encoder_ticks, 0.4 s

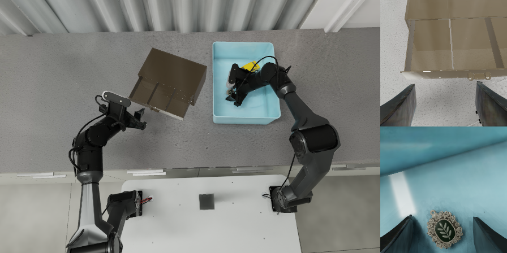R joints 10 113 -86 32 58 -72, 408 -117 19, 14 45 -88, 94 -34 -2, 57. L joints 7 60 -51 -35 47 50, 291 245 146, 67 -29 -68, -42 -91 -2, 56. Camera 4 56 824, 31 0 -95, -3 -100 -1
2157,3331,1067,2407,2706,1224,57,2127,2734,1465,1649,2588,2612,56

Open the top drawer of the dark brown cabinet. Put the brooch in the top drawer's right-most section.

2157,3329,1063,2405,2711,1228,20,2127,2743,1468,1641,2586,2610,56
